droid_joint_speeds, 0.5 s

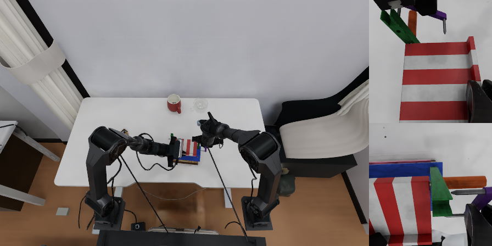R joints 34 110 -63 -7 43 47, 296 -116 176, 10 -1 -100, -11 -99 0, 8. L joints -31 116 -42 66 -34 -3, 257 -1 156, 12 -72 -69, -96 9 -26, 5. Camera -135 -16 1090, 52 1 -85, 1 -100 -1

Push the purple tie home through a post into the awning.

[0.03, 0.03, -0.05, 0.00, 0.02, 0.03, 1.00, 0.00, 0.00, 0.00, 0.00, 0.00, 0.00, 1.00]
